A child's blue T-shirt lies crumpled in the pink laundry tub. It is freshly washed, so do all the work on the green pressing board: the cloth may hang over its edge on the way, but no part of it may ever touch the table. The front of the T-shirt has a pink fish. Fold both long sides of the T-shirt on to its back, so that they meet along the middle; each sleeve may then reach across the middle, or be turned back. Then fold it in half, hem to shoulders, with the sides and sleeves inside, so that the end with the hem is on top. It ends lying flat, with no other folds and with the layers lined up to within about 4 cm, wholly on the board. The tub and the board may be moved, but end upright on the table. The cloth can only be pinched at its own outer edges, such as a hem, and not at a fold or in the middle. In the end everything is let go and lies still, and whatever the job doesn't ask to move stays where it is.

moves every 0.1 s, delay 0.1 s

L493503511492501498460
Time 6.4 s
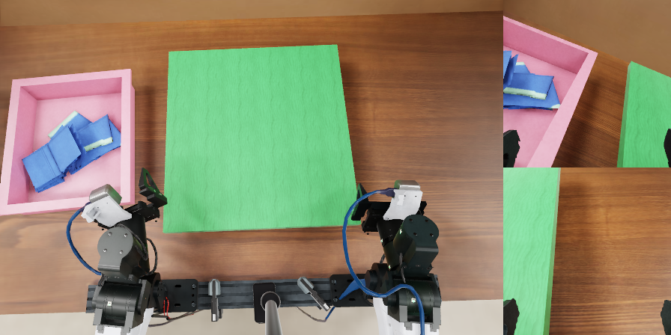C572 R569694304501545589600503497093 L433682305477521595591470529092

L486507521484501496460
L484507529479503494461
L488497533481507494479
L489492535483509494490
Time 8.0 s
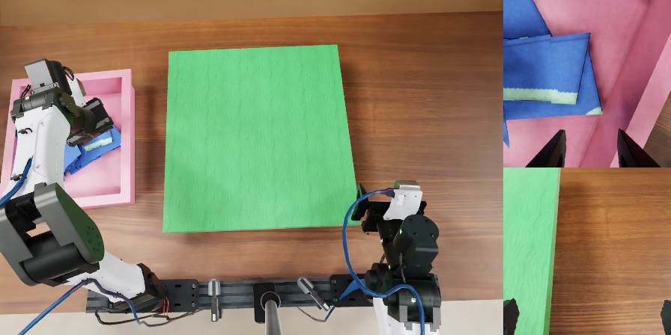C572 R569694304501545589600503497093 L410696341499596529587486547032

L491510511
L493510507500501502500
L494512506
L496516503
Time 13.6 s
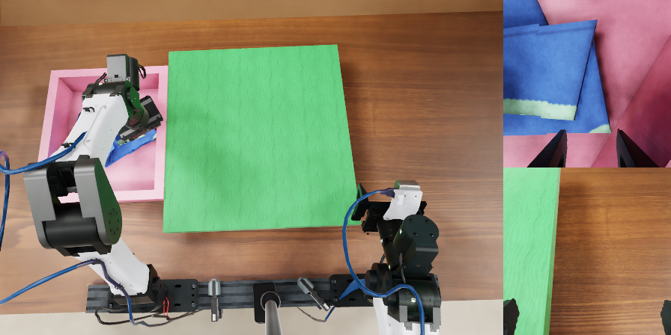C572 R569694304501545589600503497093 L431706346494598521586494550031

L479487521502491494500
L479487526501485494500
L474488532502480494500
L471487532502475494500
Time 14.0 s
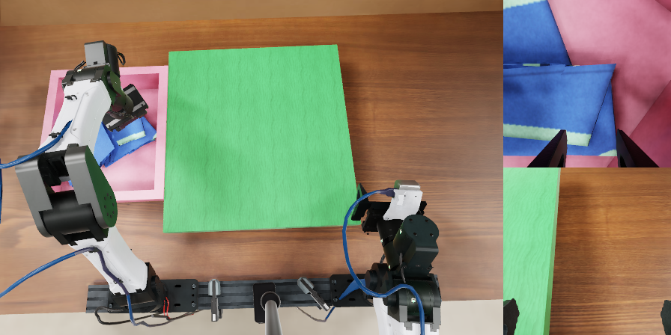C572 R569694304501545589600503497093 L423704352496598520581492557031

L471493531502476495500
L473499528502479495500
L480501519502484496500
L484505513502489496500
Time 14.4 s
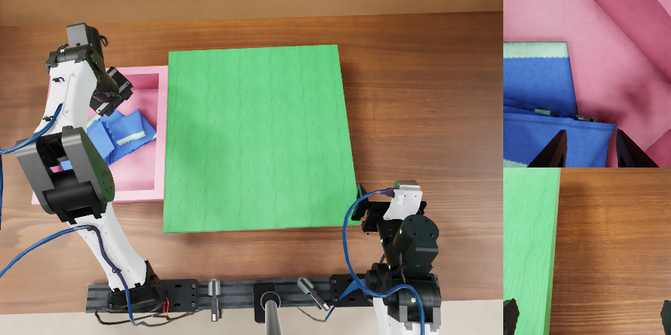C572 R569694304501545589600503497093 L415705361495598519568489573031

L488505510502493497500
L489506509502495497500
L490505510503496498500
L491502511503497498500
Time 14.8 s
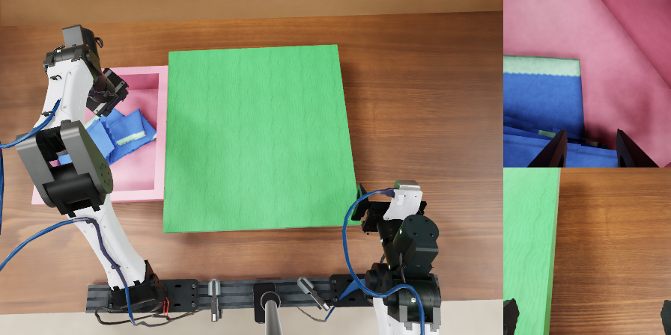C572 R569694304501545589600503497093 L411709362495598517564490576031

L492500510503497498500
L493500510503497498500
L493500509503497498500
L492500510504498498500
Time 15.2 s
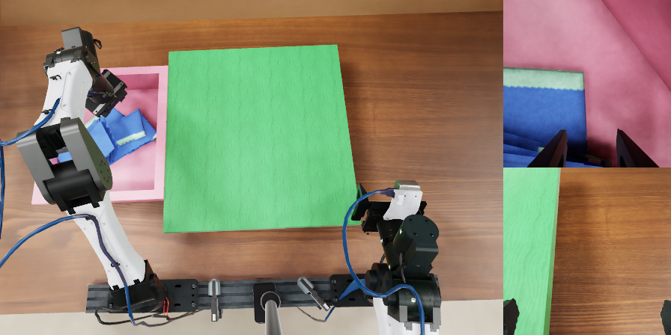C572 R569694304501545589600503497093 L409712363495598517563490577031

L493499509504498498500
L494497508503498498500
L497495507503498498500
L498494507503498498500
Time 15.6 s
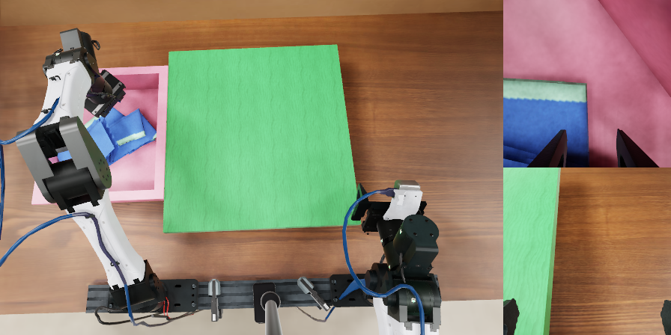C572 R569694304501545589600503497093 L408714364494598517562490578031

L498494506503499498500
L498494506503499498500
L498494505503499499500
L499496504
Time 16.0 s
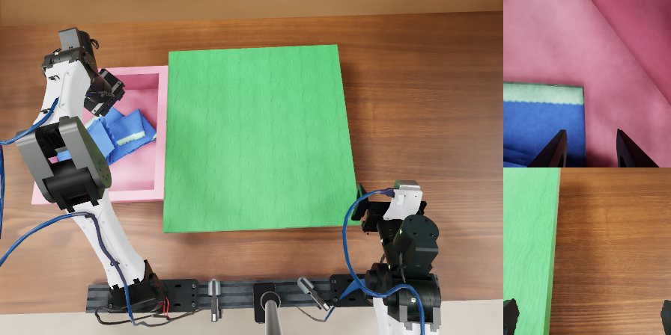C572 R569694304501545589600503497093 L407713364495598519562488578031

L500498502
L500498502
L499498501
L499498501
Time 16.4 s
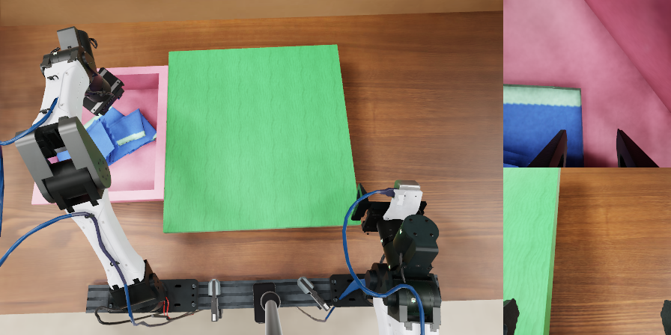C572 R569694304501545589600503497093 L407712365496598520562487578031

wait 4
L499506499
L498511498
L499516494
L501520489496500499500
L502520488495500498500
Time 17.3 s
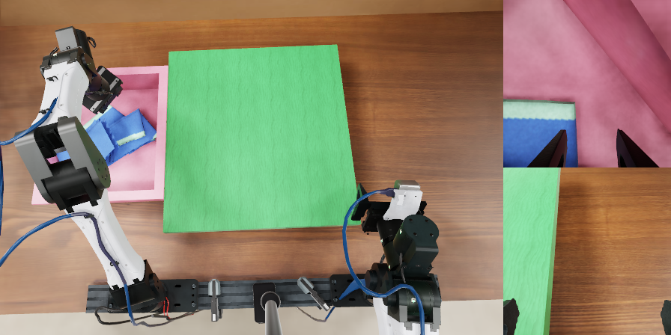C572 R569694304501545589600503497093 L406713367494597524561485577031

L502520489496500499500
L502522489496500499500
L503523487495500498500
L503521488495500498500
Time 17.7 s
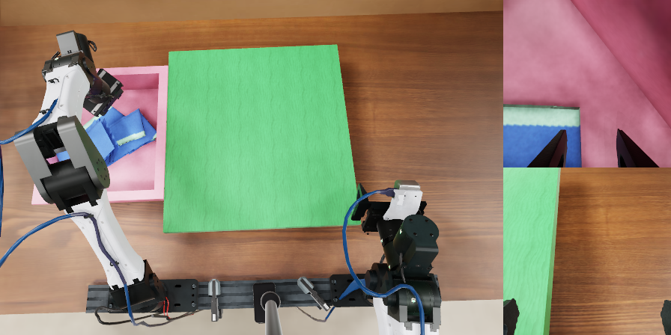C572 R569694304501545589600503497093 L406715367494597524561484578031

L503519489495501498500
L503518489495501498500
L504516489495501499500
L504515489495501499500
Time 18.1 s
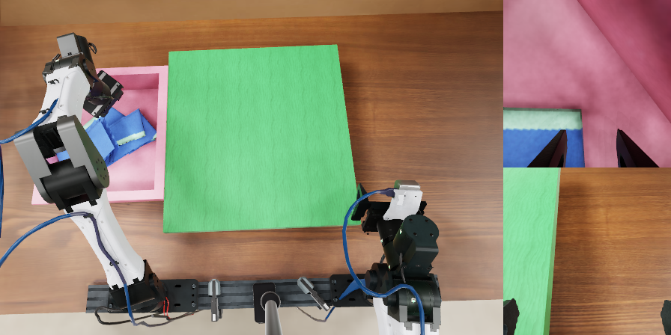C572 R569694304501545589600503497093 L405717366495597524561484578031

L504515489495501499500
L504514490495501499500
L503512492496501499500
L503509493497501499500
